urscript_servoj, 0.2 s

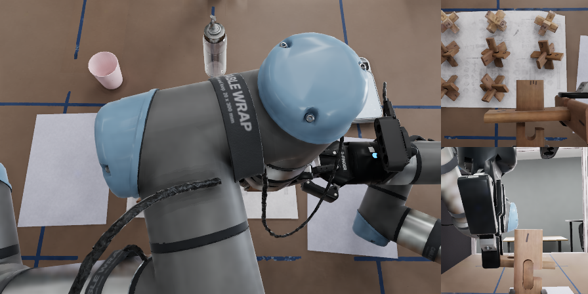R joints 32 -70 78 41 112 26, 351 -135 263, -1 100 -1, 100 1 -4, 28. L joints -20 -159 -102 -53 -102 -76, 308 -85 299, 3 2 -100, 0 -100 -2, 28. Camera 182 -25 809, 34 -1 -94, 0 -100 1
servoj([0.5629, -1.2251, 1.3660, 0.7098, 1.9559, 0.4496]) # right
rq_move(174) # right
servoj([-0.3576, -2.7737, -1.7752, -0.9239, -1.7749, -1.3178]) # left
rq_move(173) # left

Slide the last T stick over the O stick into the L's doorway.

servoj([0.5440, -1.1980, 1.3544, 0.7022, 1.9388, 0.4527]) # right
rq_move(254) # right
rq_move(254) # left
